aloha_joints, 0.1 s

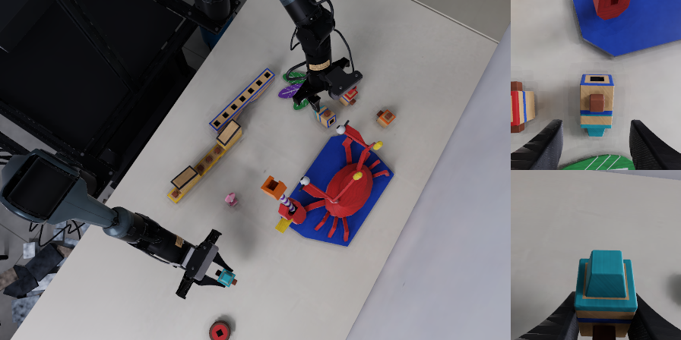R joints 5 111 -34 -1 -40 -3, 423 -288 72, 85 3 -53, 8 -99 8, 31. L joints -13 101 -63 -9 32 14, 397 212 88, 38 -12 -92, -31 -95 0, 51. Camera 453 -195 964, -12 18 -98, 84 55 0
[-0.226, 1.756, -1.103, -0.153, 0.567, 0.236, 0.51, 0.086, 1.942, -0.592, -0.024, -0.692, -0.049, 0.31]

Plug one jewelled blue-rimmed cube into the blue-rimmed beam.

[-0.226, 1.756, -1.103, -0.153, 0.567, 0.236, 0.52, 0.187, 1.811, -0.624, -0.048, -0.582, -0.174, 0.00]
